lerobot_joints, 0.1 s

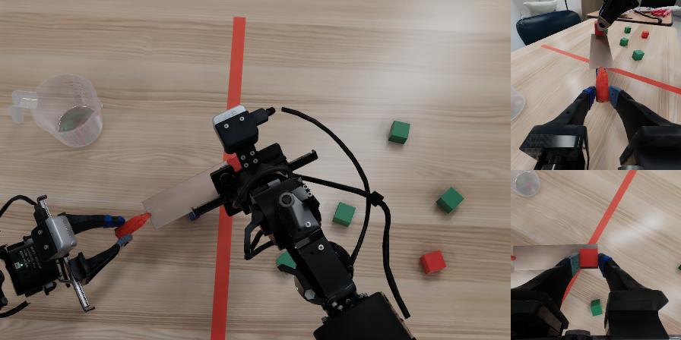R joints 16 14 -36 84 19 -3 -51, 332 -23 102, 51 31 -81, 52 -86 0, 24. L joints -12 -41 60 45 -13 -24 -56, 242 127 67, 50 -82 -28, -86 -52 -3, 19. Camera 56 -65 908, 32 2 -95, 7 -100 0
{"right_j1.pos": 15.9, "right_j2.pos": 13.7, "right_j3.pos": -36.5, "right_j4.pos": 84.1, "right_j5.pos": 19.4, "right_j6.pos": -2.7, "right_j7.pos": -51.5, "right_grip.pos": 26, "left_j1.pos": -12.4, "left_j2.pos": -41.0, "left_j3.pos": 60.5, "left_j4.pos": 44.8, "left_j5.pos": -12.5, "left_j6.pos": -23.9, "left_j7.pos": -55.7, "left_grip.pos": 21}

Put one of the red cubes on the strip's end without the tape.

{"right_j1.pos": 15.9, "right_j2.pos": 13.7, "right_j3.pos": -36.6, "right_j4.pos": 83.1, "right_j5.pos": 19.3, "right_j6.pos": -2.4, "right_j7.pos": -50.7, "right_grip.pos": 0, "left_j1.pos": -12.4, "left_j2.pos": -41.0, "left_j3.pos": 60.5, "left_j4.pos": 44.8, "left_j5.pos": -12.5, "left_j6.pos": -23.9, "left_j7.pos": -55.7, "left_grip.pos": 0}
